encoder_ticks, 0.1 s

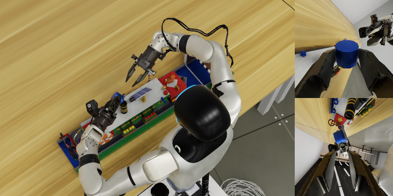R joints -94 -42 122 35 -92 36 -65, 316 -1 257, -12 85 -51, -92 -30 -27, 23. L joints -28 64 -42 0 -112 28 -24, 313 68 215, 45 -88 -15, -42 -36 83, 38. Camera -308 417 1554, 37 -29 -88, -62 -79 0
973,1575,3436,2450,998,2455,1312,23,1731,2778,1574,2049,777,2366,1770,38

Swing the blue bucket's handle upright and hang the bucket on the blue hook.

973,1575,3436,2450,998,2455,1312,22,1650,2731,1567,2234,778,2541,1632,27
